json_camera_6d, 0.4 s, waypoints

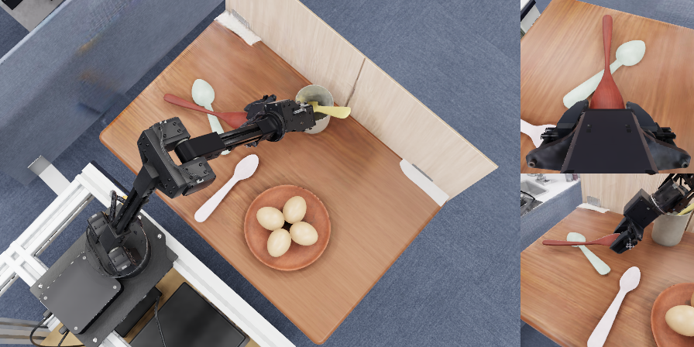R -24 -92 1229, -58 0 81, 36 -90 26, 38. Camera 1210, -2 -25 -97
{"arm": {"position": [-0.024, -0.092, 1.229], "rotation": [-0.728, -0.442, -0.524, 0.360, -0.897, 0.257], "gripper": 0.038}}

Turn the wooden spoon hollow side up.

{"arm": {"position": [-0.066, -0.110, 1.169], "rotation": [-0.642, -0.744, -0.184, 0.613, -0.643, 0.459], "gripper": 0.000}}
